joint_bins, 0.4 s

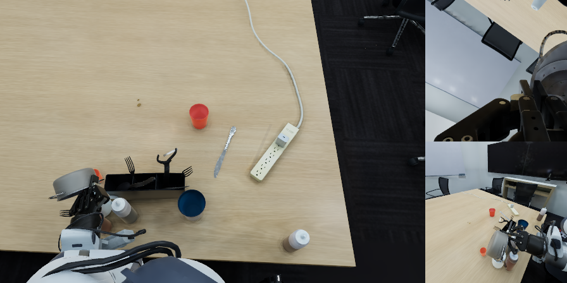R joints 57 17 4 -139 -120 112 124, 440 415 221, 97 11 -19, -20 82 -53, 8. Camera 171 92 986, 46 -1 -89, 0 -100 1

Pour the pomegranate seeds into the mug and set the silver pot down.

135 137 130 122 124 98 149 1
